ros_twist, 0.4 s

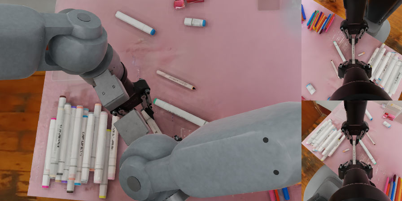R 276 12 15, 23 16 -96, 58 -81 0, 16. L 347 62 14, -20 -14 -97, -57 82 0, 16. Camera 152 -201 855, 26 29 -92, 8 -96 -28

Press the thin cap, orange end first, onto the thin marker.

right_twist: {linear: {x: 0.008, y: 0.014, z: 0.059}, angular: {x: 0.00, y: 0.01, z: 0.25}}
right_gripper: {position: 0.036}
left_twist: {linear: {x: 0.008, y: -0.006, z: 0.058}, angular: {x: -0.04, y: 0.04, z: 0.06}}
left_gripper: {position: 0.036}
